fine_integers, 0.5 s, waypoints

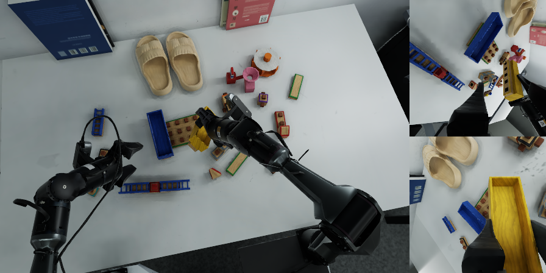R 377 -47 156, 41 30 -86, -67 -54 -51, 52. L 314 160 209, 38 -56 -73, 58 -47 66, 67. Camera 118 13 930, 29 -6 -96, -19 -98 0
37652,-4654,15556,-23849,11562,-3449,5183,31447,16048,20865,22039,9532,1789,6738

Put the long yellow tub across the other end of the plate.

41060,-4648,14643,-26278,7014,-8347,3765,31457,16088,20855,22044,9556,1802,6826
